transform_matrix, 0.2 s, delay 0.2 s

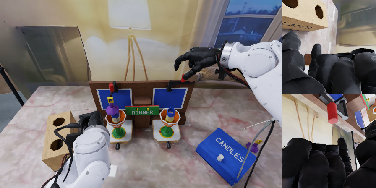R 570 -154 371, -26 65 -71, -93 -37 0, 39, tips -21 -126 181, -18 -177 185, -18 -134 104, -4 -136 98, 14 -135 95. L 391 222 214, 0 59 -81, 100 -3 -2, 27, tips 9 134 195, 10 173 183, 1 131 108, 14 131 99, 30 132 94. Camera 84 -9 723, 71 2 -70, 3 -100 0
right matrix: 0.261 -0.930 -0.260 0.570 -0.660 -0.369 0.655 -0.154 -0.704 0.001 -0.710 0.371; gripper: 0.039; thumb: -0.021 -0.126 0.181; index: -0.018 -0.177 0.185; middle: -0.018 -0.134 0.104; ring: -0.004 -0.136 0.098; little: 0.014 -0.135 0.095
left matrix: 0.038 0.999 0.005 0.391 0.810 -0.034 0.585 0.222 0.585 -0.018 -0.811 0.214; gripper: 0.027; thumb: 0.009 0.134 0.195; index: 0.010 0.173 0.183; middle: 0.001 0.131 0.108; ring: 0.014 0.131 0.099; little: 0.030 0.132 0.094

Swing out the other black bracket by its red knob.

right matrix: 0.261 -0.930 -0.260 0.570 -0.661 -0.368 0.654 -0.154 -0.703 0.001 -0.711 0.370; thumb: -0.021 -0.125 0.182
left matrix: 0.037 0.999 -0.007 0.392 0.806 -0.026 0.592 0.234 0.591 -0.027 -0.806 0.204; gripper: 0.030
